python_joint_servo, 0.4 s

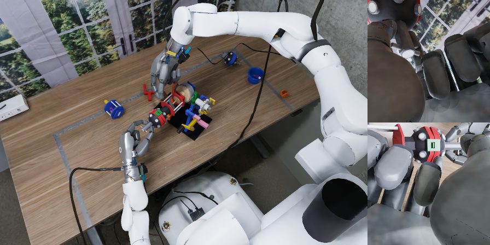R joints 38 -29 -83 -90 41 -59 53, 493 59 316, -68 35 -64, -64 12 76, 31, tips -59 -133 236, -57 -174 236, -24 -130 145, -1 -129 144, 15 -131 138. L joints 73 34 10 -96 2 -37 12, 473 131 205, 29 -95 -12, 95 27 11, 14, tips -52 157 219, -52 179 219, -26 152 124, -7 162 127, 13 158 114. Camera -15 290 1093, 42 -27 -87, -54 -84 0
right.servo_j([0.667, -0.505, -1.449, -1.568, 0.709, -1.036, 0.931])
right.gripper.move(0.031)
right.move_thumb(-0.059, -0.133, 0.236)
right.move_index(-0.057, -0.174, 0.236)
right.move_middle(-0.024, -0.130, 0.145)
right.move_ring(-0.001, -0.129, 0.144)
right.move_little(0.015, -0.131, 0.138)
left.servo_j([1.280, 0.587, 0.177, -1.670, 0.028, -0.638, 0.212])
left.gripper.move(0.014)
left.move_thumb(-0.052, 0.157, 0.219)
left.move_index(-0.052, 0.179, 0.219)
left.move_middle(-0.026, 0.152, 0.124)
left.move_ring(-0.007, 0.162, 0.127)
left.move_little(0.013, 0.158, 0.114)

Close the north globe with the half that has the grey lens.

right.gripper.move(0.033)
right.move_thumb(-0.059, -0.134, 0.236)
right.move_index(-0.057, -0.173, 0.236)
right.move_little(0.015, -0.132, 0.138)
left.servo_j([1.225, 0.538, 0.221, -1.546, 0.008, -0.751, 0.218])
left.gripper.move(0.000)
